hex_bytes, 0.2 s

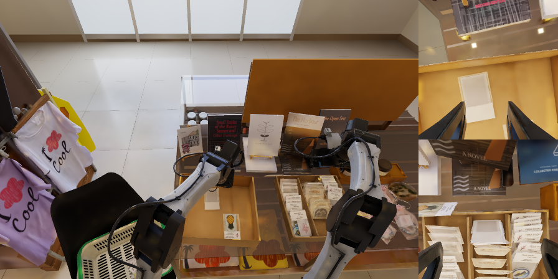R 452 695 511, -3 92 39, 100 2 1, 93. L 50 745 462, 6 91 40, 99 1 -16, 42. Camera 876, 1 74 67, 100 -2 0

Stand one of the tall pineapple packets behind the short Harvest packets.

7F58068028008008000AB8928CC82B7A086599CB67
